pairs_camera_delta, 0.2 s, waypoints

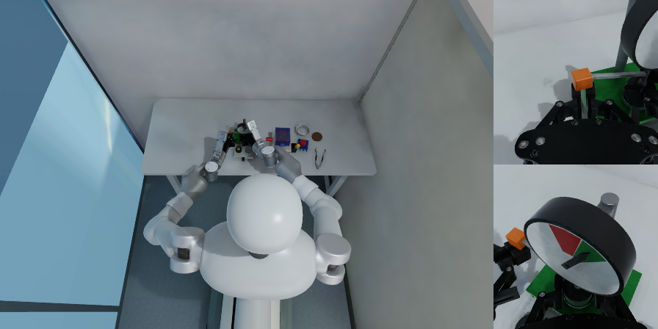R -11 -149 1470, -45 -46 77, 86 -45 24, 30. L -86 -155 1461, 30 -74 59, 95 27 -14, 5. Camera 1303, 0 -47 -89

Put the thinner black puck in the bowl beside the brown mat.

R: position x=+1 y=+0 z=+0 rotation rx=-0.1 ry=+0.2 rz=+0.2 grip=-11 | L: position x=-2 y=-7 z=-10 rotation rx=+0.5 ry=-0.1 rz=-0.6 grip=-2
